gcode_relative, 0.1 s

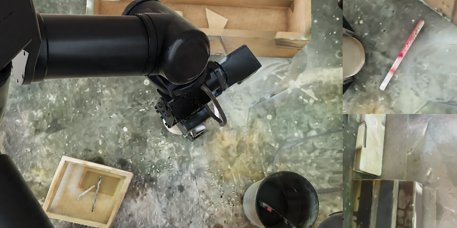R 565 -226 113, 95 16 -28, 16 -99 -2, 107. L 316 114 11, 1 0 -100, -83 -56 0, 61. Camera 154 192 842, 20 -7 -98, -1 -100 7

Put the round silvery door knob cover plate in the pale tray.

T2 G91 G1 X-0.1 Y-0.2 Z7.1 A0.0 B0.0 C0.0 S20.8
